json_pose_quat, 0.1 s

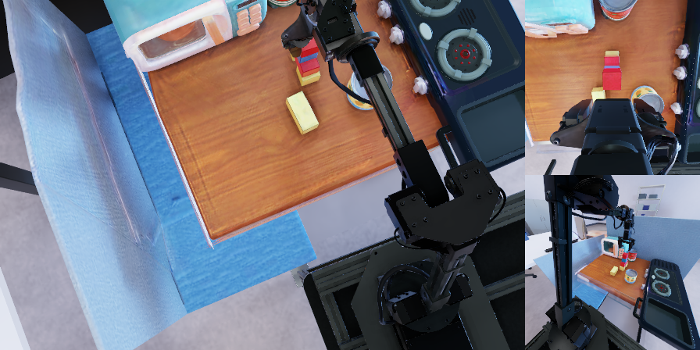R 385 26 172, 0 -1 -100, -1 -100 1, 50. Camera 149 188 956, 11 -4 -99, -34 -94 0
{"arm": {"position": [0.385, 0.026, 0.172], "rotation": [0.004, 1.000, -0.007, 0.002], "gripper": 0.050}}

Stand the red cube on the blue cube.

{"arm": {"position": [0.376, 0.025, 0.179], "rotation": [0.006, 1.000, -0.003, -0.006], "gripper": 0.051}}
